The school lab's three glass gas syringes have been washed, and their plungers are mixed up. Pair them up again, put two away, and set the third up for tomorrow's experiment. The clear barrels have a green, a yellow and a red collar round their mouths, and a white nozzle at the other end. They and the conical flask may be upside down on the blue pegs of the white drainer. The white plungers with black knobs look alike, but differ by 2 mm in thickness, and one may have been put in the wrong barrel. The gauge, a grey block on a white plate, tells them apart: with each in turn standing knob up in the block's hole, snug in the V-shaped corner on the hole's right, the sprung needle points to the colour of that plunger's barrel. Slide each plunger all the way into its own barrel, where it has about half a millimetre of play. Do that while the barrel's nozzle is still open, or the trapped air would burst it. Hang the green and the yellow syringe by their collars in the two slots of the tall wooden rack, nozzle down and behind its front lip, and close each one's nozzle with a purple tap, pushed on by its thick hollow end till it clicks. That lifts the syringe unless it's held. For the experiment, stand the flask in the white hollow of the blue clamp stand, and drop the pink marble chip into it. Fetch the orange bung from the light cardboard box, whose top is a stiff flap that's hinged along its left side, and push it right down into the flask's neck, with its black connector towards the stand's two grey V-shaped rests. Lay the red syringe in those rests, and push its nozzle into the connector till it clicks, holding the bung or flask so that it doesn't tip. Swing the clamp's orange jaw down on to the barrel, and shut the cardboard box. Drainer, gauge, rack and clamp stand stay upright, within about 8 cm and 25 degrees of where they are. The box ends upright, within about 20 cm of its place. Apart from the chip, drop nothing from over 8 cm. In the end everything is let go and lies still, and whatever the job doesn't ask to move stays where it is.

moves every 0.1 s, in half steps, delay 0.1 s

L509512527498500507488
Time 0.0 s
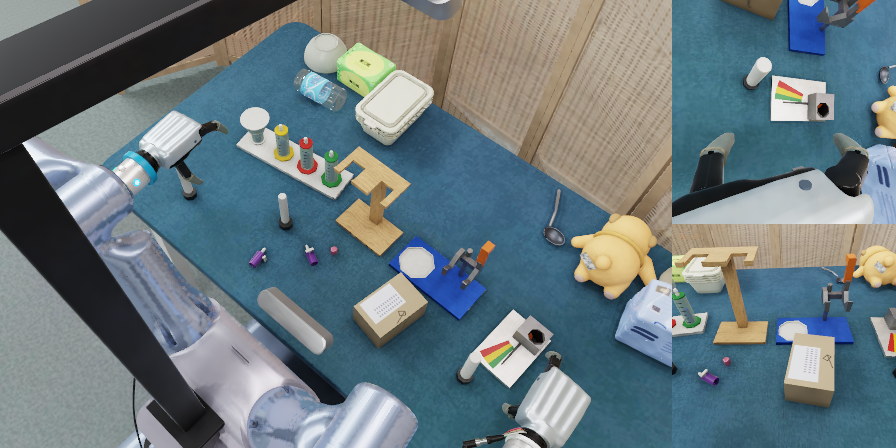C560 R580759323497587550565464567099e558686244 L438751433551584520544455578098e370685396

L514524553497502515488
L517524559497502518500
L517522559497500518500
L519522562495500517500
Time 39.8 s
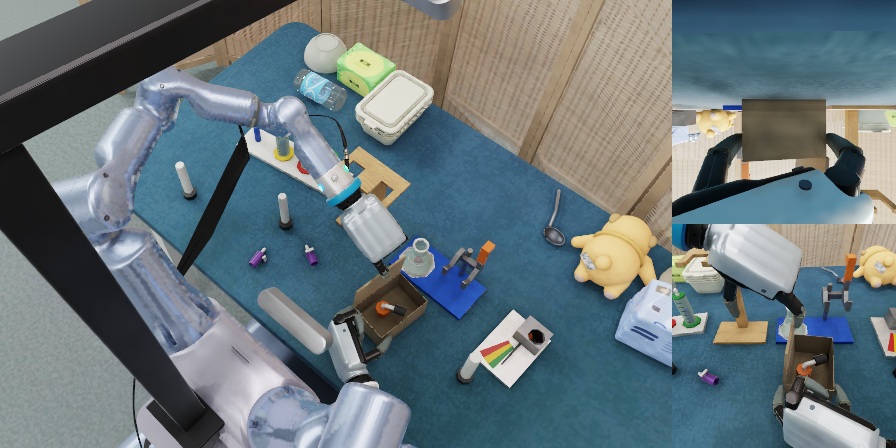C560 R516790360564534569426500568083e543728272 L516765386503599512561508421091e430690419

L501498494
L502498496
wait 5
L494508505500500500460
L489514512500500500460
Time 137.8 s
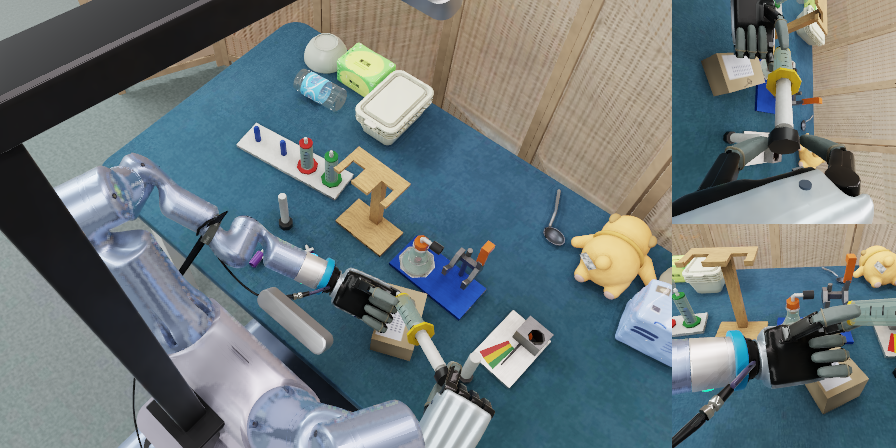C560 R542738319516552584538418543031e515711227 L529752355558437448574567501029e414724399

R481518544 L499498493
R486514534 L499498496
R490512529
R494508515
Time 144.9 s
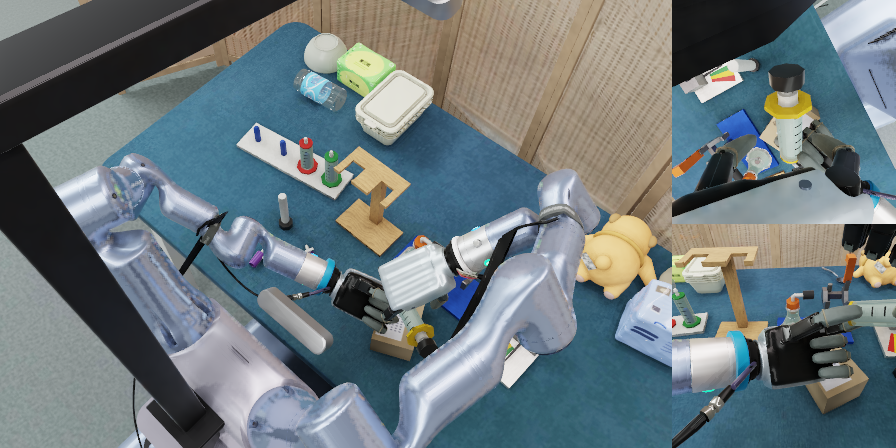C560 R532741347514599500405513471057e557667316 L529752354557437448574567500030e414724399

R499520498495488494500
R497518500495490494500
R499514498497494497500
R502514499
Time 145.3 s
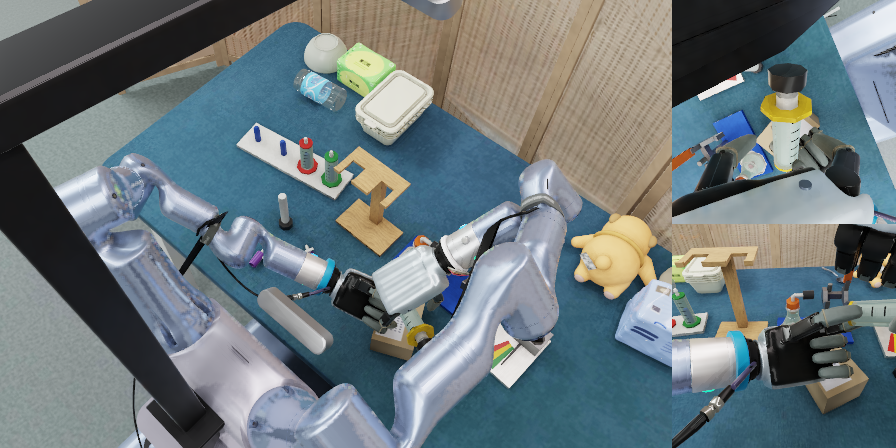C560 R532745347518598498409516463057e554670321 L529752354557437448574567500030e414724399

R502516499
R502516499
R503514497
R502508499
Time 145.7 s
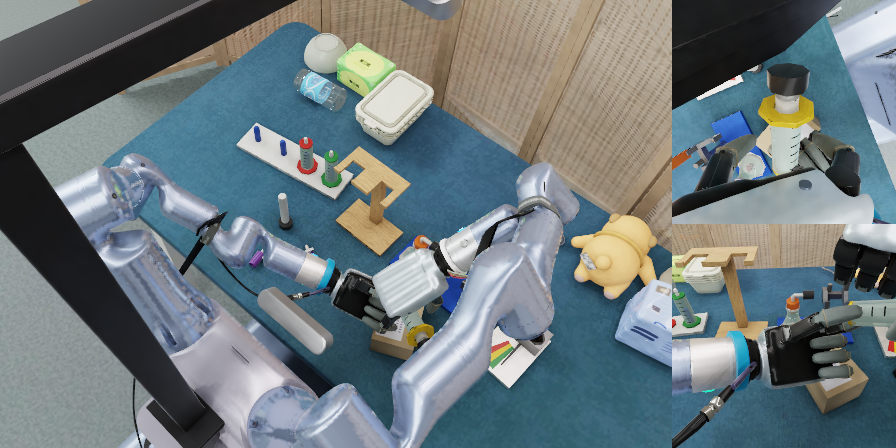C560 R532748347518598498409516462057e553672322 L529752354557437448574567500030e414724399

hold
hold
hold
R499502498498500501460
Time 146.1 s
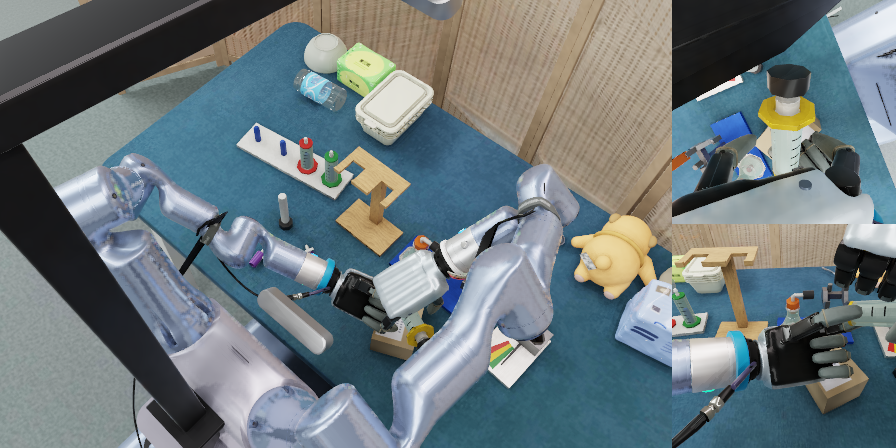C560 R532748347518598498409516462057e553673322 L529752354557437448574567500030e414724399

R499500498498500501460
R500500500500500500466
R500500500500500500477
R500500500500500500477
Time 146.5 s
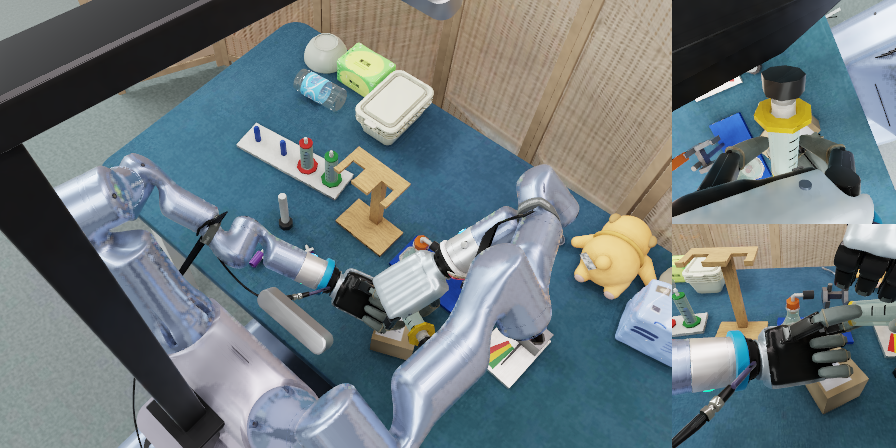C560 R532748347518598497409515462029e553673322 L529752354557437448574567500030e414724399

R500500500500500500477
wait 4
L500500500500500500528
L500500500500500500528
L500500500500500500516
L500500500500500500506
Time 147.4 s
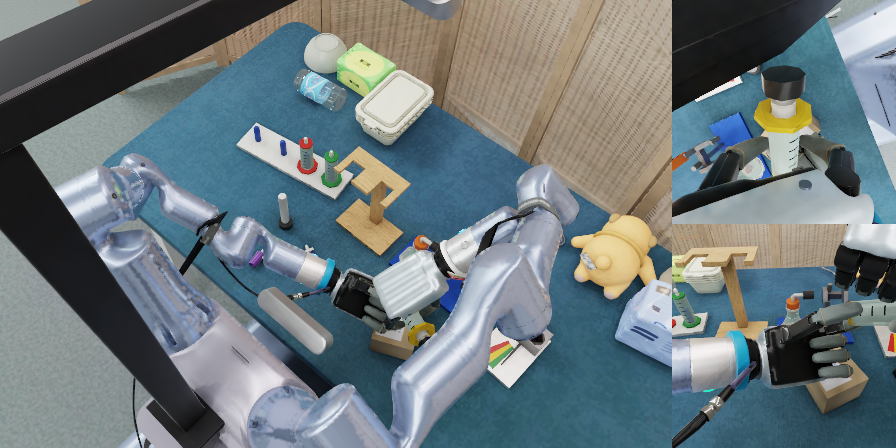C560 R532748347518598497409515462029e553673322 L529752354557437448574567500043e414724399

hold
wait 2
L481520515
L465538530
L475532526
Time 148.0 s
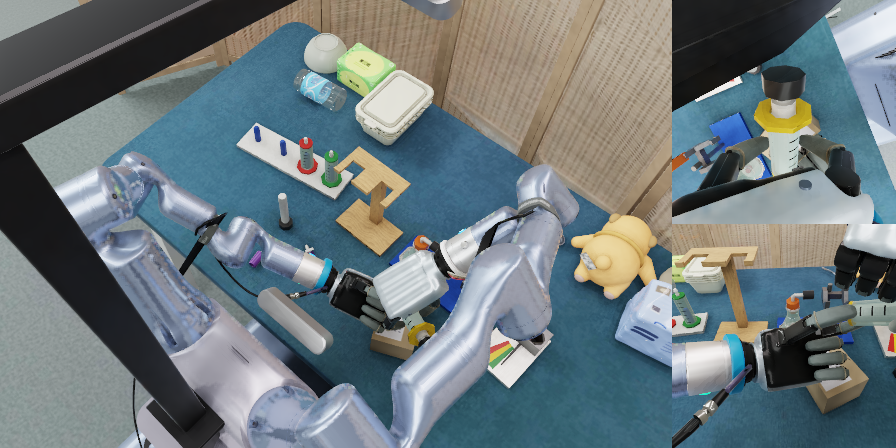C560 R532748347518598497409515462029e553673322 L526754356557436448575567500044e413723400

L483518517509504495500
L480518516517508492500
L476524522527510491500
L477516516533514486500
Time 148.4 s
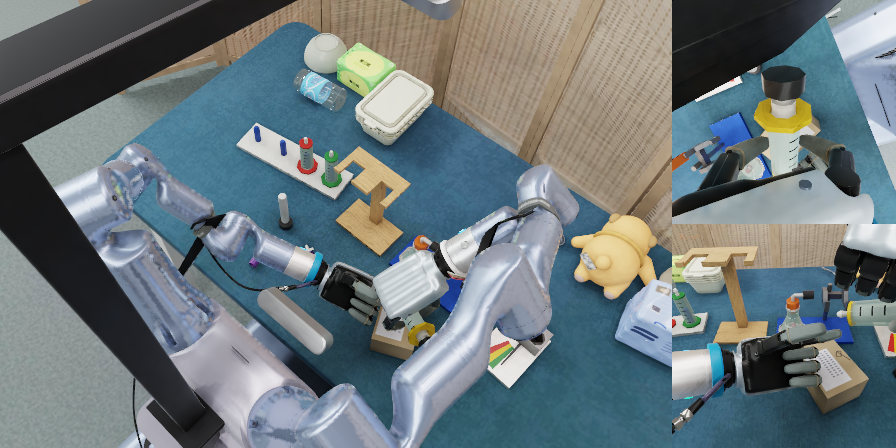C560 R532748347518598497409515462029e553673322 L522759360553439441577564503044e413720403

L477512516533514486500
L474512516534514488500
L471512518534514488500
L471512521534514488500
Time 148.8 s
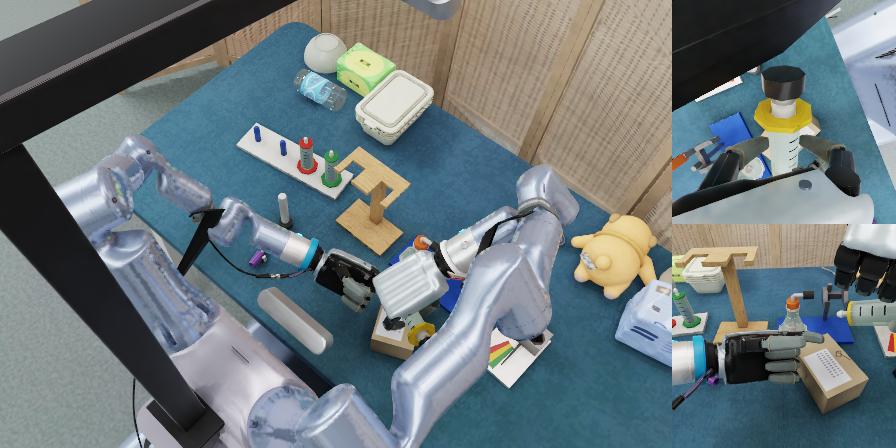C560 R532748347518598497409515462029e553673322 L517762363541451423583555510044e414718405

L468512521534512488500
L466510522534512488500
L465510526532514489500
L463510527532514489500
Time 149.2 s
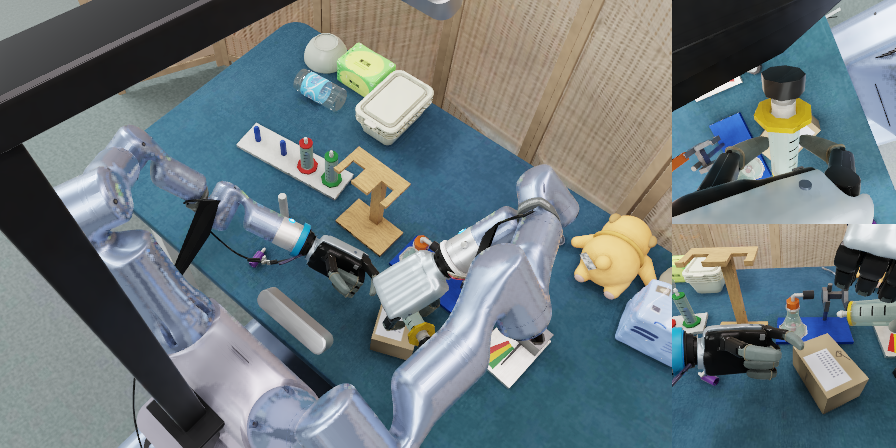C560 R532748347518598497409515462029e553673322 L510764367529469409589544513044e412714408

L462510526534514488500e481488505
L460510527534514488500
L459512528534512488500
L459510528532512489500
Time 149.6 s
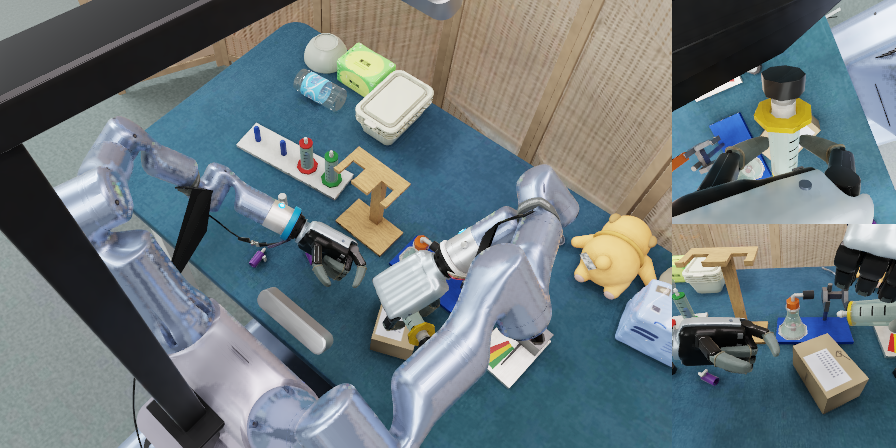C560 R532748347518598497409515462029e553673322 L502767372517491402594532513044e408711409

L459510528532514489500
L457510530532514489500
L457510530532514489500
L457510530532514489500
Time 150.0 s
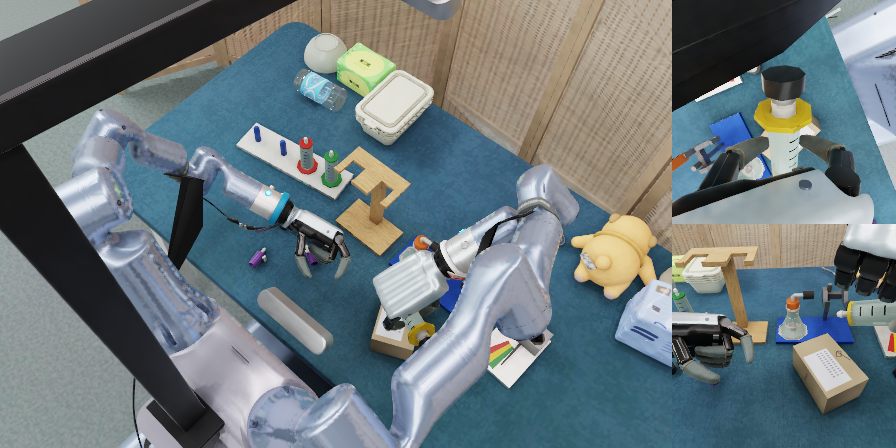C560 R532748347518598497409515462029e553673322 L493769377507514401597521510044e404707410

L457510530532514489500
L457510530532514489500
L459510528532514489500
L459510528532514489500
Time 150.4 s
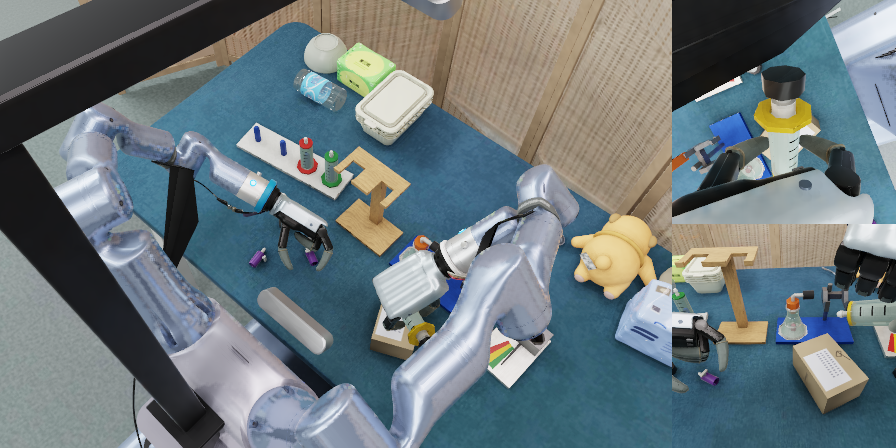C560 R532748347518598497409515462029e553673322 L484771383498538407599511503044e400704411

L459510526532514489500
L459510526531514490500
L460510524531516490500
L460510524532516489500
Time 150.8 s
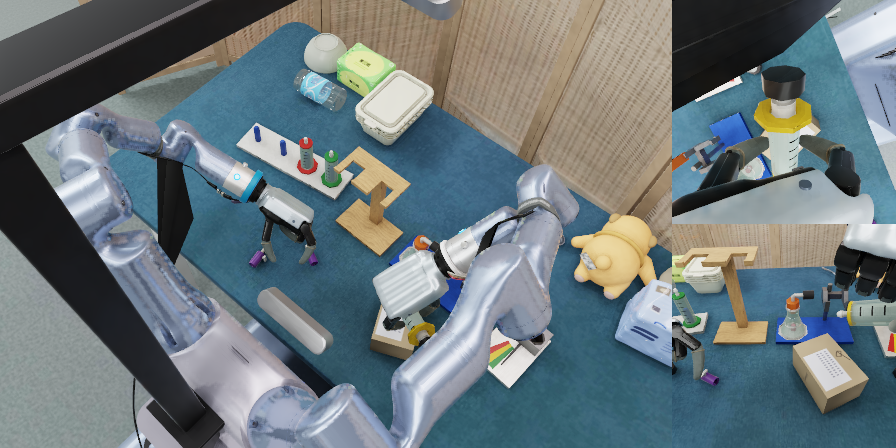C560 R532748347518598497409515462029e553673322 L475774388493559420600503493044e395701411

L462510523532516489500
L465512523531516490500
L468512521530516489500
L468512521531516488500e472498484
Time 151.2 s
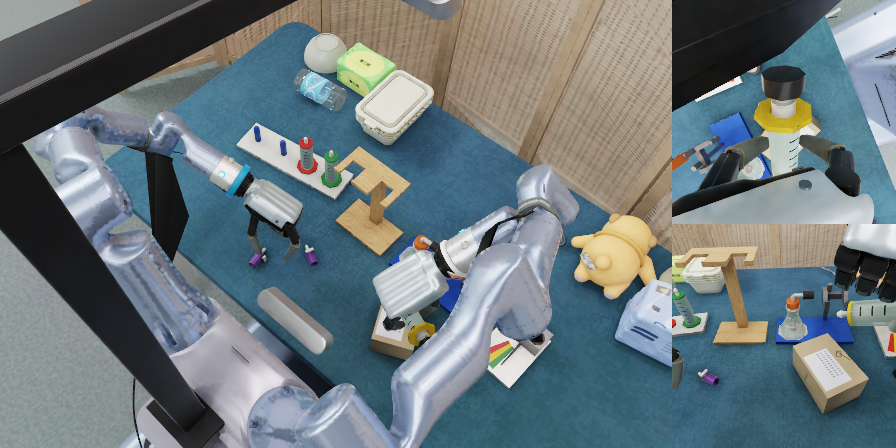C560 R532748347518598497409515462029e553673322 L468777393490577438598498481044e391698410

L468512518532514489500
L471514518532514489500
L474516516531516490500
L477516513530516489500
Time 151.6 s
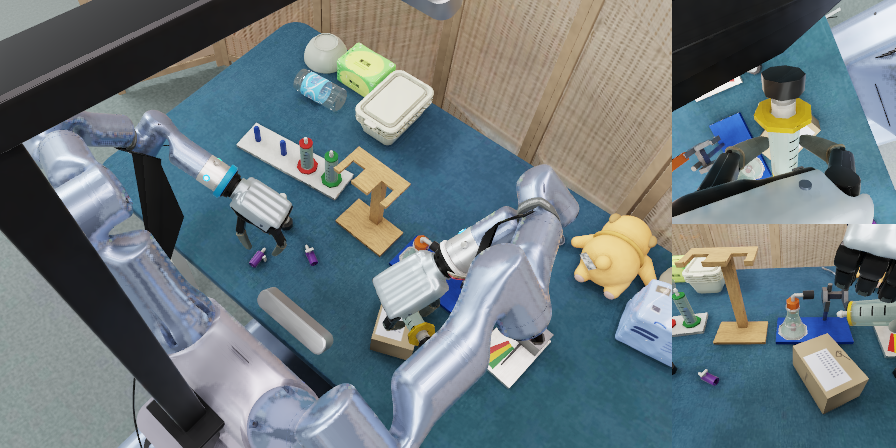C560 R532748347518598497409515462029e553673322 L462780397491591459595496469044e385698406

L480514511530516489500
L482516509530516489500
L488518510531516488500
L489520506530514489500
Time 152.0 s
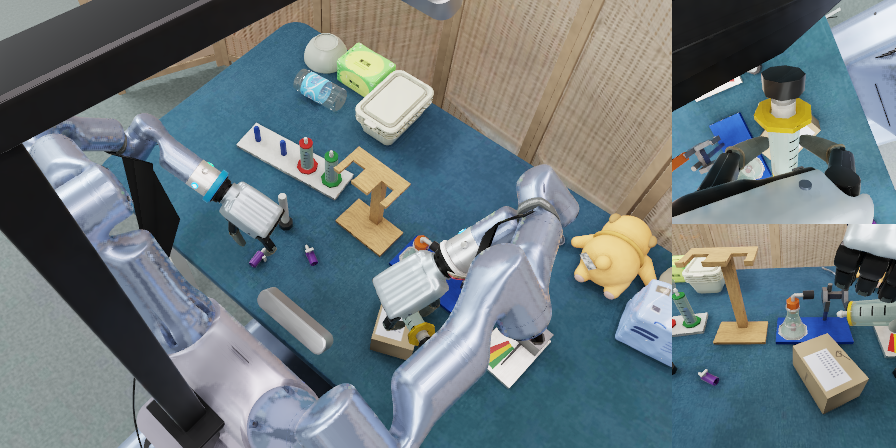C560 R532748347518598497409515462029e553673322 L458783399496598483590496456044e382698404

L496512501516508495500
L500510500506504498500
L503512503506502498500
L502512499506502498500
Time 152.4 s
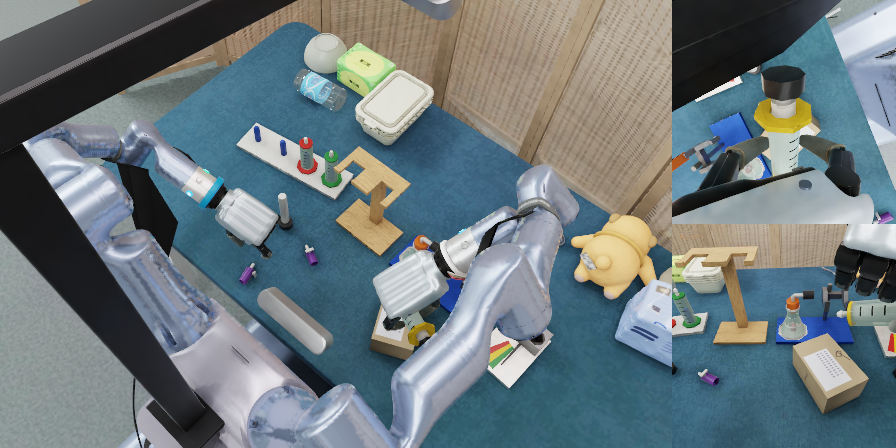C560 R532748347518598497409515462029e553673322 L457786400499600494587498450044e380699401

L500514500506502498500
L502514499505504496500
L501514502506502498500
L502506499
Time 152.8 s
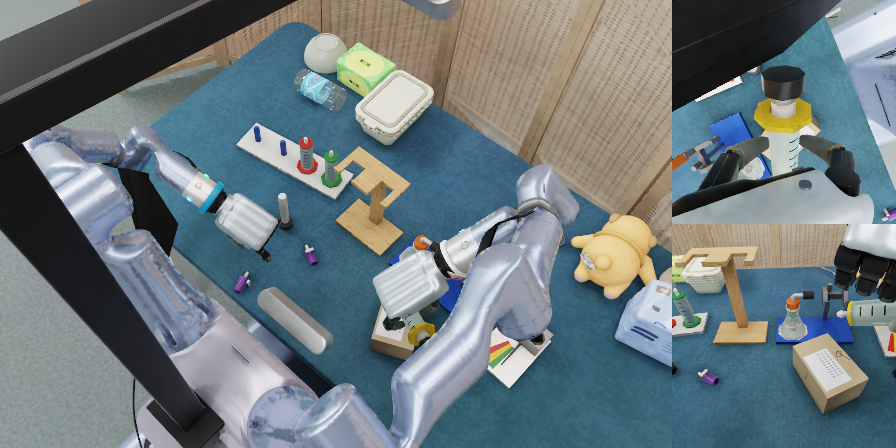C560 R532748347518598497409515462029e553673322 L457789400501600498585498448044e380701400

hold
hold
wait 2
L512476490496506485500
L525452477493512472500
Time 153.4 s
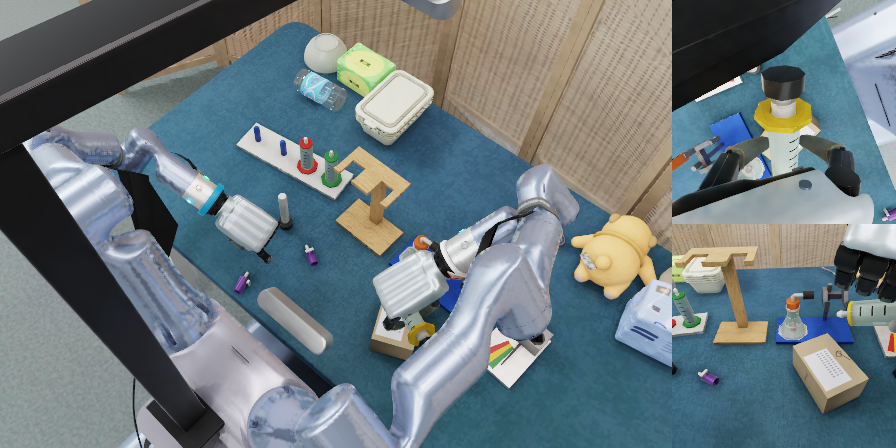C560 R532748347518598497409515462029e553673322 L457788400503600499585497447044e380702400

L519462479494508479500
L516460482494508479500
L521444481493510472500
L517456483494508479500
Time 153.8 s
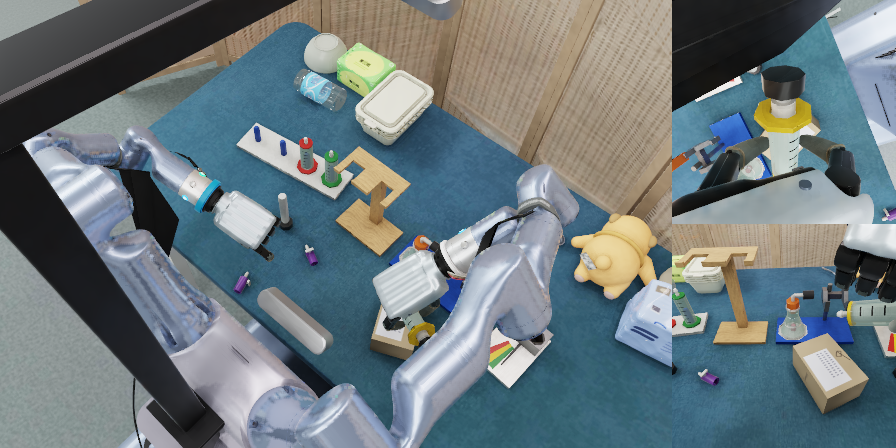C560 R532748347518598497409515462029e553673322 L462779396520598495579481441044e380704399

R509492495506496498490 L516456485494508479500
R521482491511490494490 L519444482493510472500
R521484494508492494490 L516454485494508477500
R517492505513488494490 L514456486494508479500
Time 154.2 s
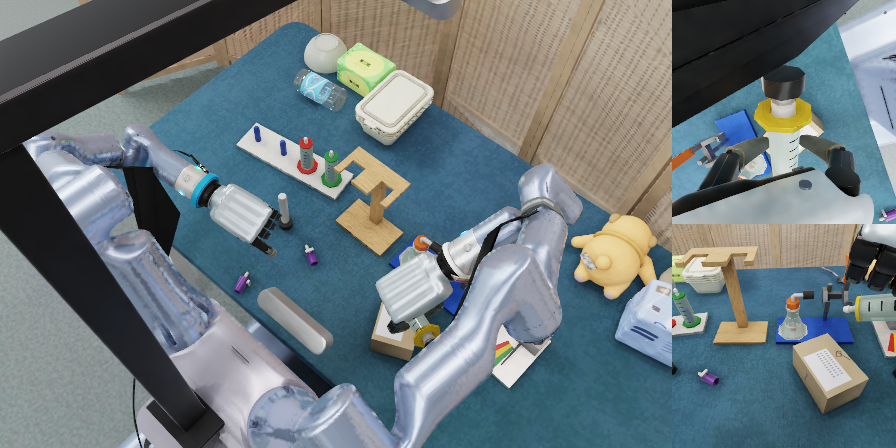C560 R534747346520598502411519459029e555669320 L465770392536593489570466438044e381706398

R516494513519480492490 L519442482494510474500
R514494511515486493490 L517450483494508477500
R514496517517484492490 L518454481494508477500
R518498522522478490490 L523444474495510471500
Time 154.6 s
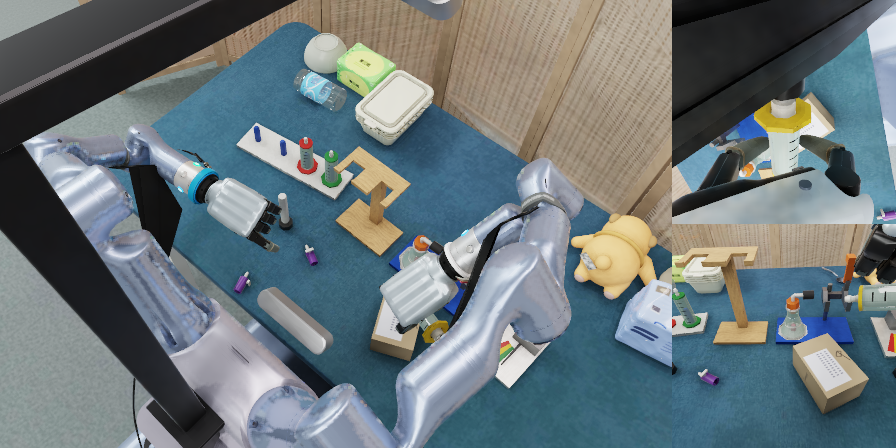C560 R537746348523596515417528451029e555664318 L468760389549585483560453436044e383709399

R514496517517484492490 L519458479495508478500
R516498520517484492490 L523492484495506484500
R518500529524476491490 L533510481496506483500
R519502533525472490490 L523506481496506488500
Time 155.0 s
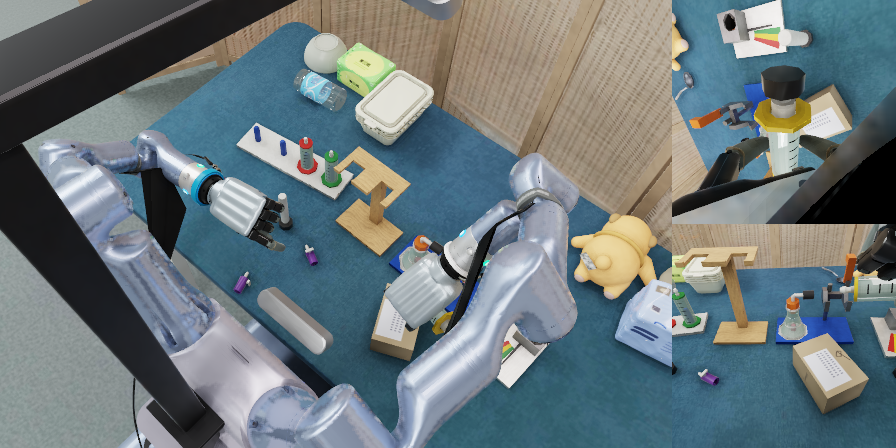C560 R540746352525591533427540444029e555660316 L473755386561576479549443434045e388713399

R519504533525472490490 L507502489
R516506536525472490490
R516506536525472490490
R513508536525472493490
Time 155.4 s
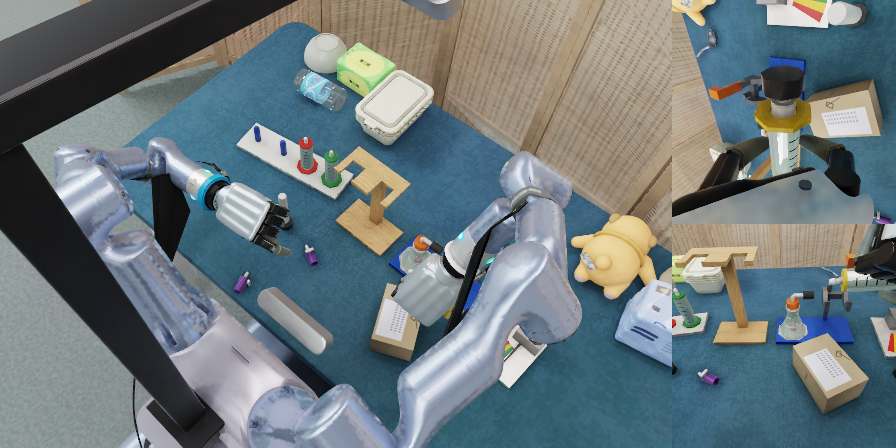C560 R543747359522581554443555439029e555658315 L475755384563574476546440434045e392716399

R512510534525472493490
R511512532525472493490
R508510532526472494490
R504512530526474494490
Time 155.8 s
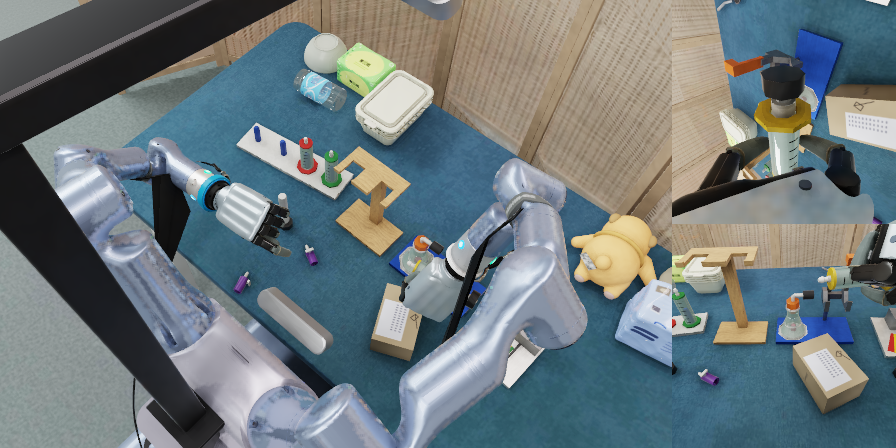C560 R545750366511569572460569440029e557658313 L475755384563574476545440434045e392716399

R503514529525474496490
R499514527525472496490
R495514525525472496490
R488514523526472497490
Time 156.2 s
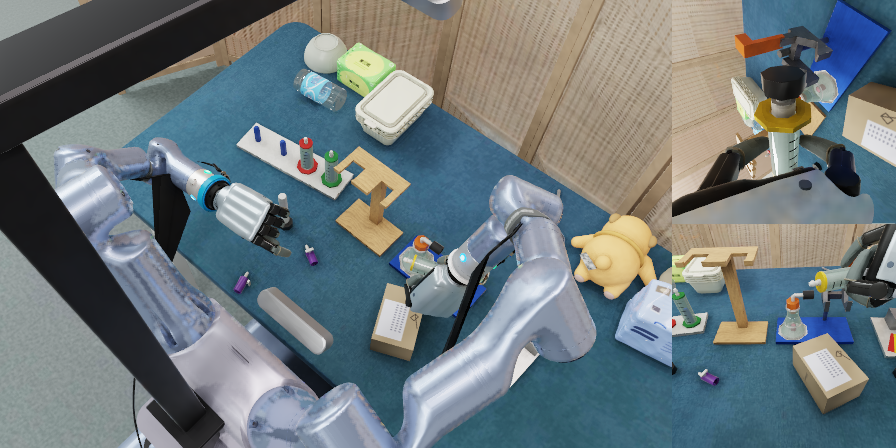C560 R545753371496554584475581446029e559659310 L475755384563574476545440434045e392716399

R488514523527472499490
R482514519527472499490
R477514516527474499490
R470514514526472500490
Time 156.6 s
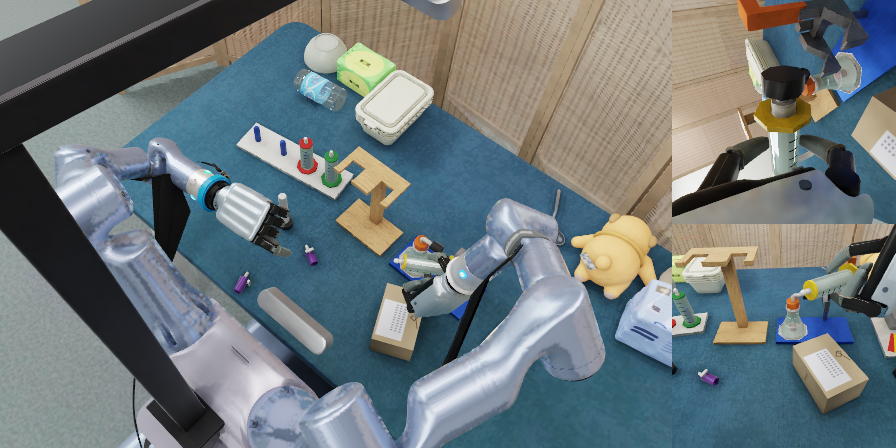C560 R542756375477537590487590459029e562662306 L475755384563574476545440434045e392716399

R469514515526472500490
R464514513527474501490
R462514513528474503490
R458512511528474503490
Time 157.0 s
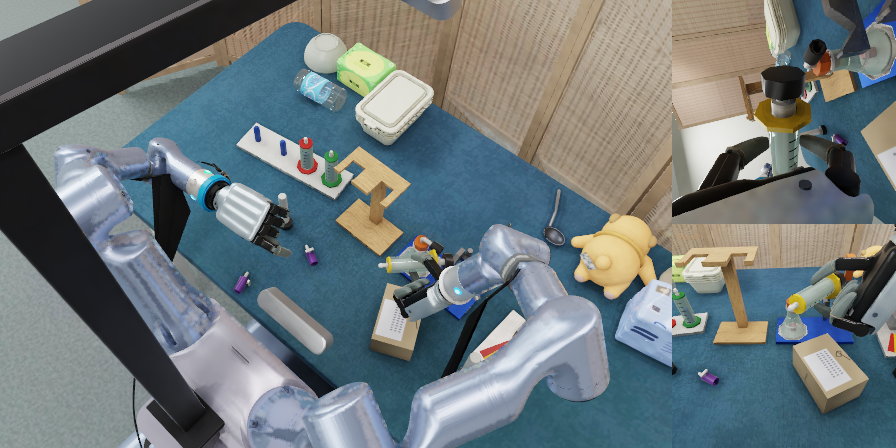C560 R535758378458520588494597475029e565668302 L475755384563574476545440434045e392716399

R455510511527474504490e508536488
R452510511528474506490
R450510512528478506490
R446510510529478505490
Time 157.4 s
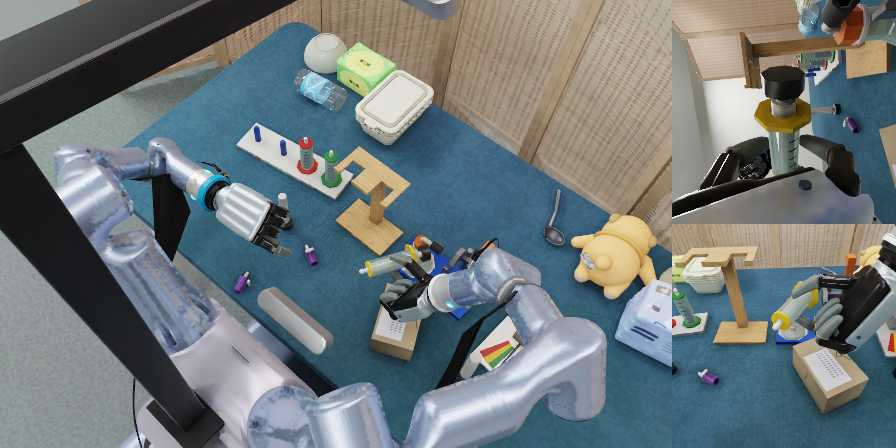C560 R525761380440501580495600494029e566676299 L475755384563574476545440434045e392716399

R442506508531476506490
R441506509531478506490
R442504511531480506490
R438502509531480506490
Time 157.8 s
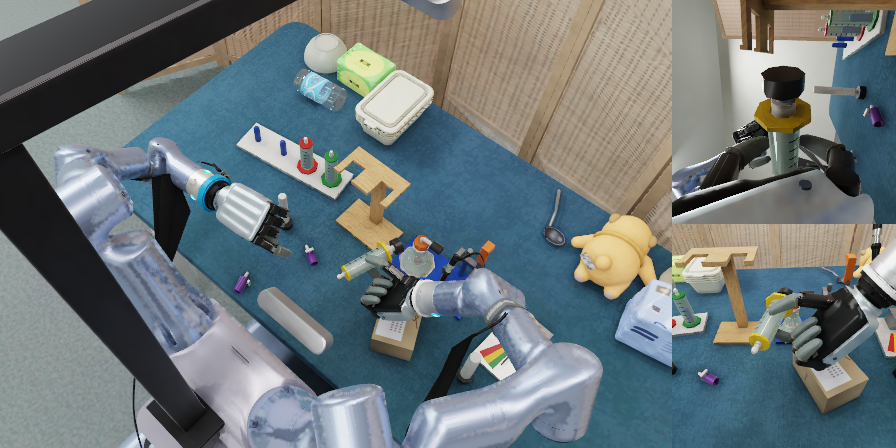C560 R513762381426483565491598516029e566688296 L475755384563574476545440434045e392716399

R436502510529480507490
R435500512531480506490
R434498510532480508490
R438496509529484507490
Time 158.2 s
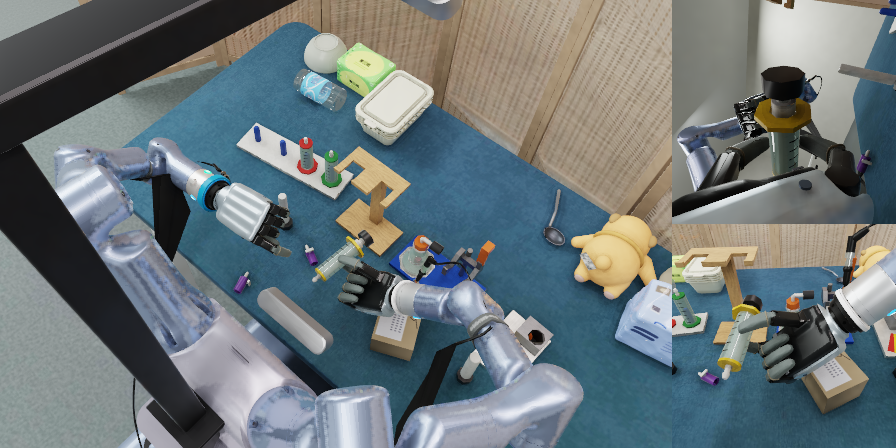C560 R500763382417468546485592536029e562702294 L475755384563574476545440434045e392716399

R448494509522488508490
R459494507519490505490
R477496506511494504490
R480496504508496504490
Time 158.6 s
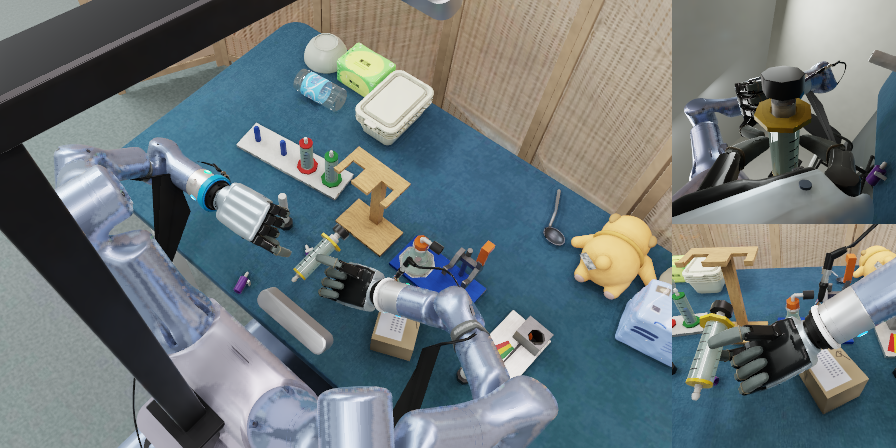C560 R491762383414459532478584549029e556712295 L475755384563574476545440434045e392716399

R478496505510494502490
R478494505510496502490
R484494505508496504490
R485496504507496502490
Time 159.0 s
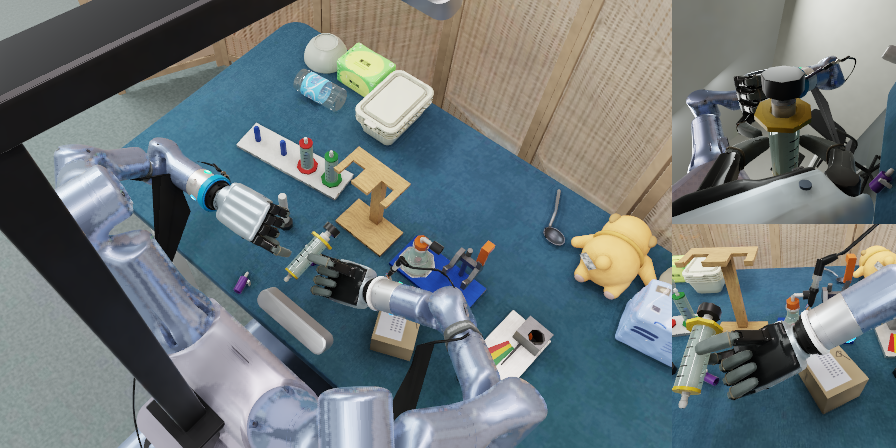C560 R487762384414456525475581553029e554715296 L475755384563574476545440434045e392716399

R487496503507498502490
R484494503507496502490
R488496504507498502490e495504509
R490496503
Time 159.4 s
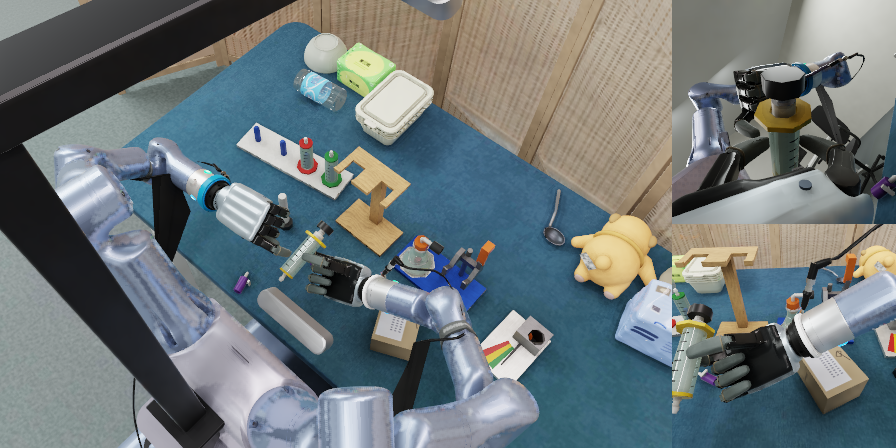C560 R484761384413455521473578557029e552717296 L475755384563574476545440434045e392716399

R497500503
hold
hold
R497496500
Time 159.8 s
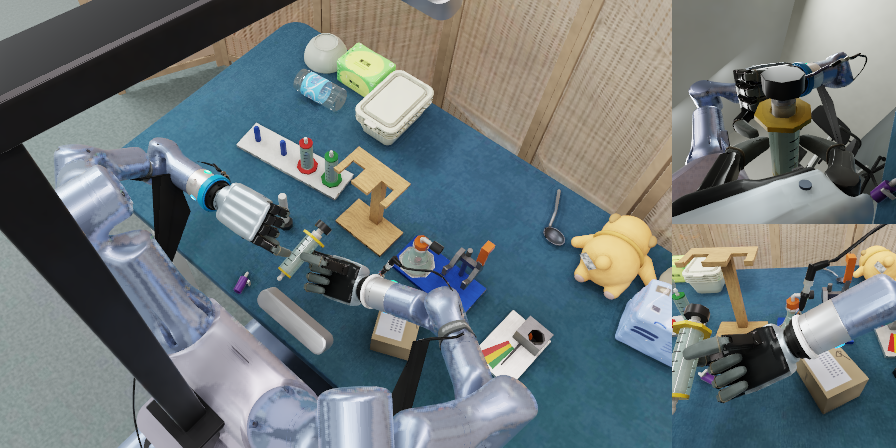C560 R484761384413454520473577558029e552717297 L475755384563574476545440434045e392716399

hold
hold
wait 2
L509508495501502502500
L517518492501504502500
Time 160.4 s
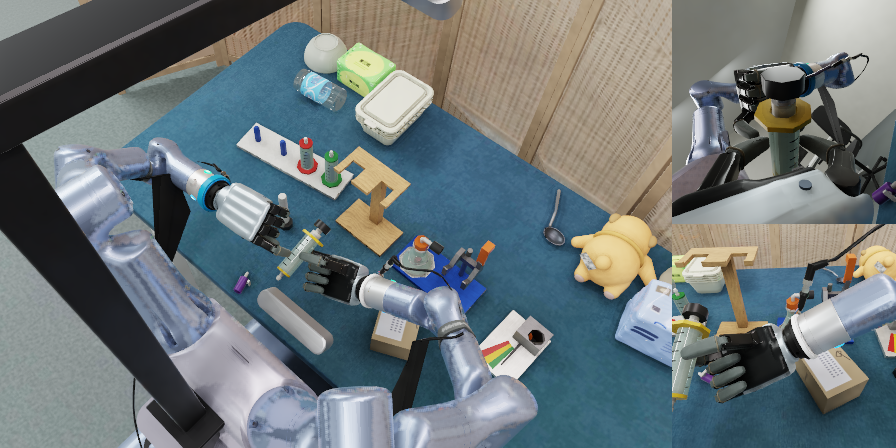C560 R483761384414454520472577558029e552717297 L475755384563574476545440434045e392716399

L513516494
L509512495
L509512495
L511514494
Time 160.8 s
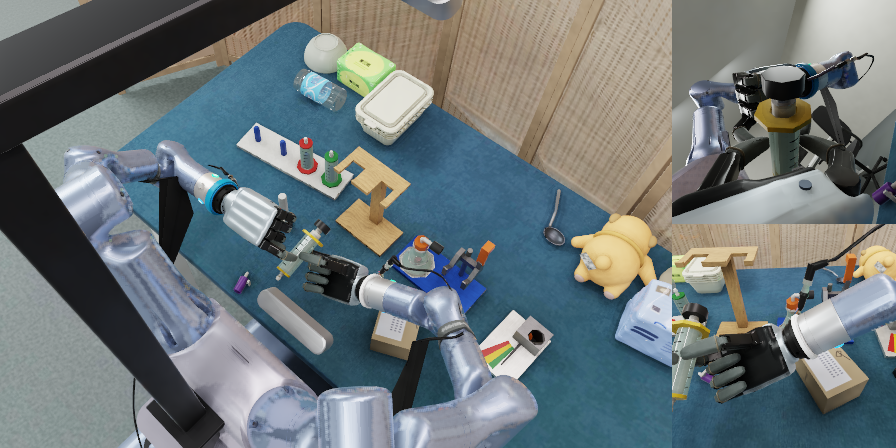C560 R483761384414454520472577558029e552717297 L478758383562574476545440433045e395718399

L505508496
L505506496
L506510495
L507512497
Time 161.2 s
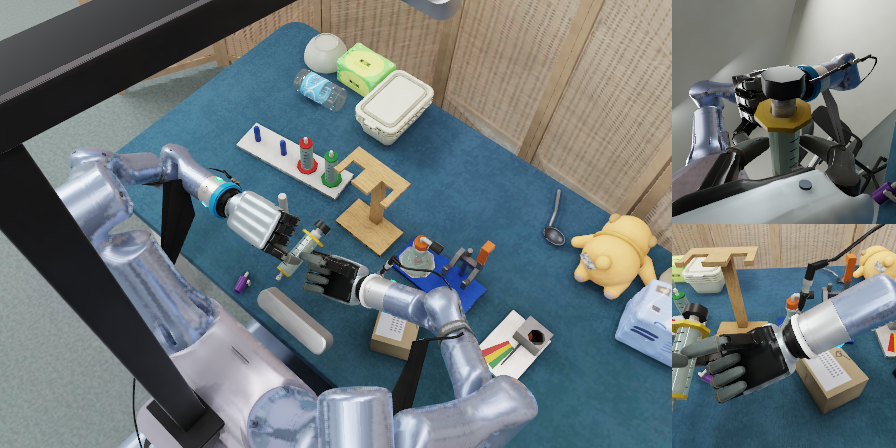C560 R483761384414454520472577558029e552717297 L479760382562574476545440433045e397719399

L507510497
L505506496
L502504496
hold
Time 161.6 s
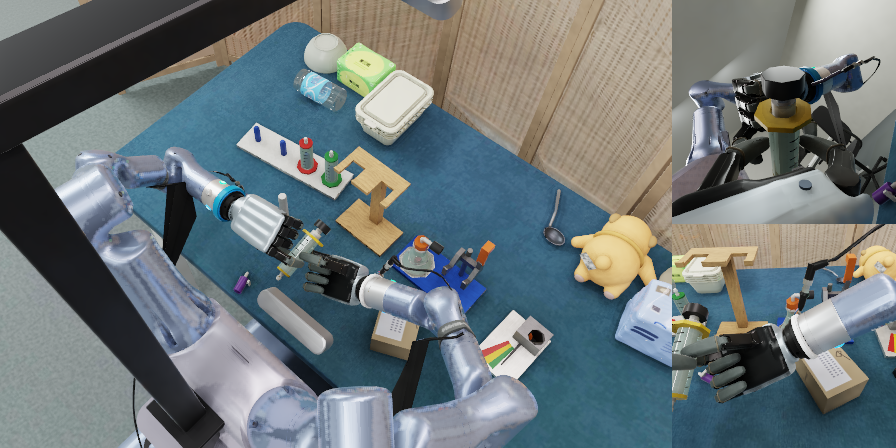C560 R483761384414454520472577558029e552717297 L480762382562574475545440433045e399720399

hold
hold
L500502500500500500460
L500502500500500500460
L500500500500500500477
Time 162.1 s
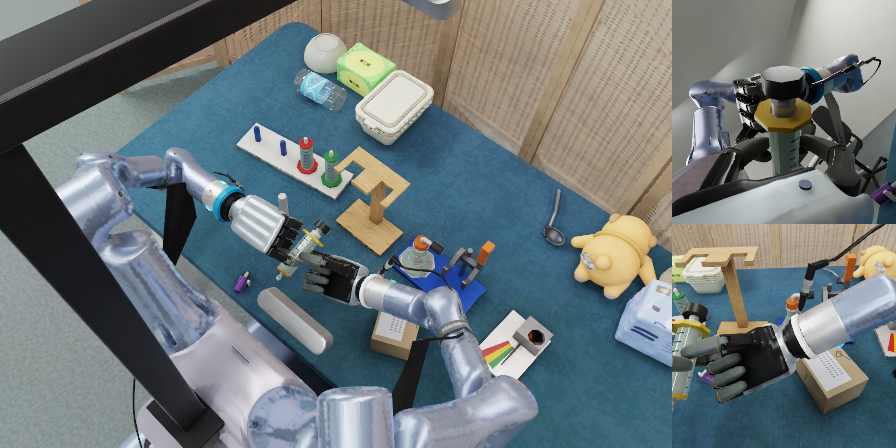C560 R483761384414454520472577558029e552717297 L480762382562574476545440433029e399720399

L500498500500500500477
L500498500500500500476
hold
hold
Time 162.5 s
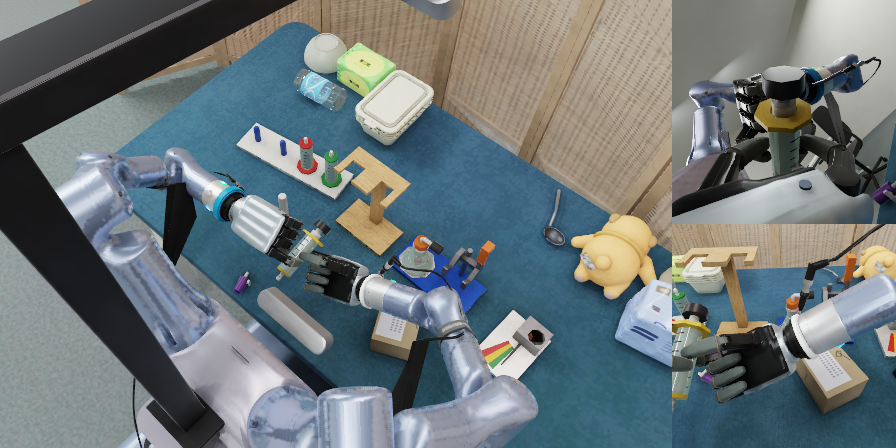C560 R483761384414454520472577558029e552717297 L480762382562574476545441433029e399720399

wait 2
R501502502500500500528
R501502502500500500528
R500500500500500500515
R497498500500498500505
hold
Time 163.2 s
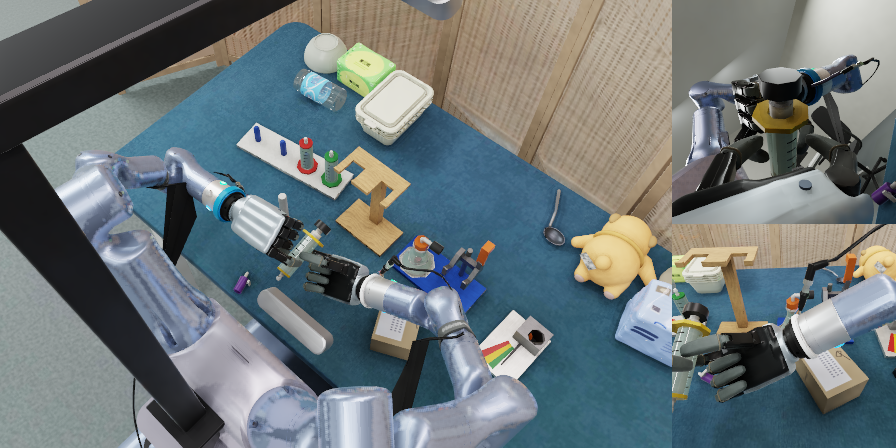C560 R483761385414454520472577558043e551717297 L481762381562574475545440433029e399720399

hold
hold
R526514494
R551528487
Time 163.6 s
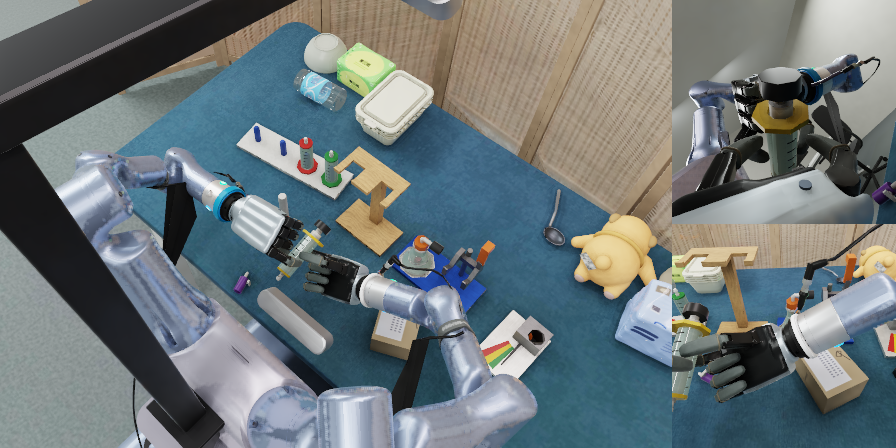C560 R484761384413454519472577558043e551717297 L480762381562574475545440433029e399720399

R542522492
R529510495505496496500
R530508496514488489500
R531504500519484485500
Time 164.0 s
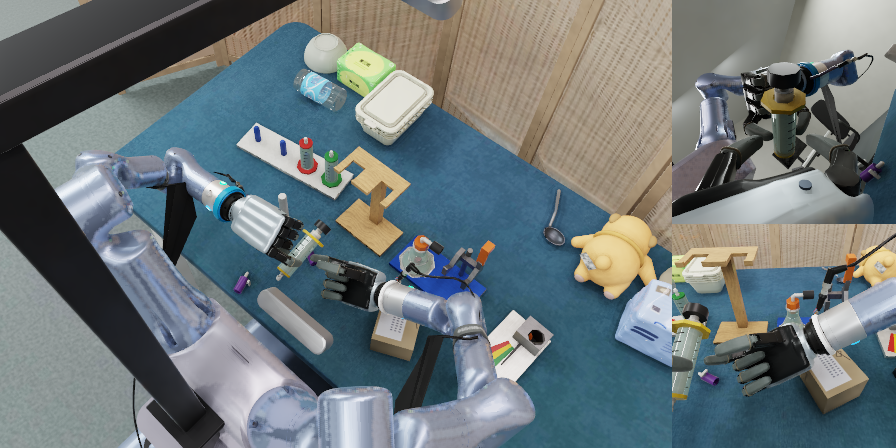C560 R493766382411457515473575560043e550718298 L480762381562574475545440433029e399720399

R521494501523480484500
R514492501523478484500
R513494500522478482500
R507496499523478481500 L483490508
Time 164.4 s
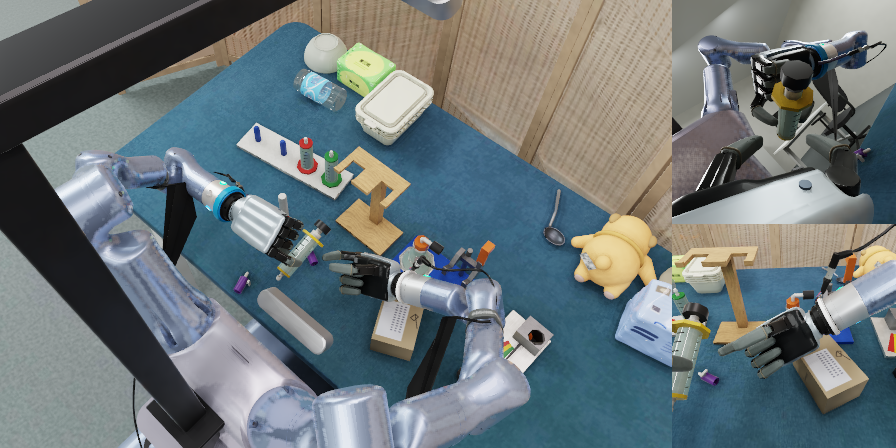C560 R497765382405468494473568568044e549716304 L480762381562574475545440433029e399719399

R506498498525478483500 L467478514
R505502496523480484500 L475460530499504498490
R498504494520482486500 L490450544
R496502495512486490500 L500460538
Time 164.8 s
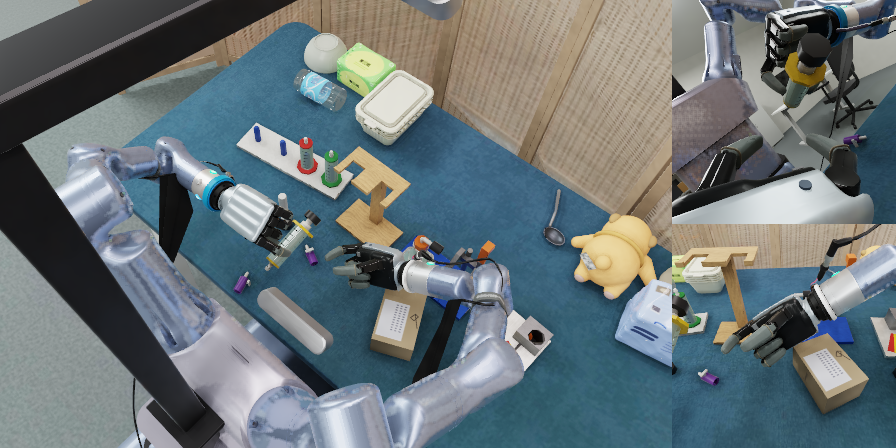C560 R499766381405484475470558575044e547714310 L476756386562574474544440433029e397717401

R495504497512488490500 L503462536499502498490
R495510494518484488500 L507454543
R493510495517486489500 L511452545
R488508494515486490500 L508452542
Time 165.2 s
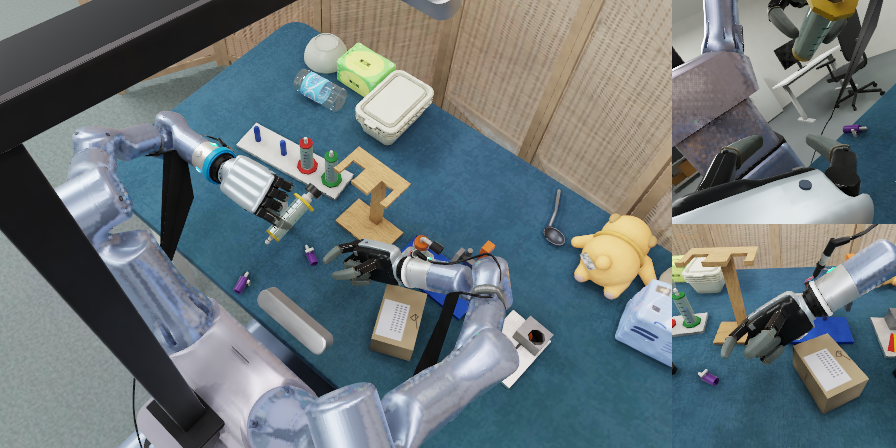C560 R498767380407495464467553578044e546713313 L476749393562574472543439434029e399713405

R488510492518484488500 L508446542
R491510495517486489500 L509450539
R488512494517486489500e502492506 L506450539
R483514495518484488500e502494506 L507444541
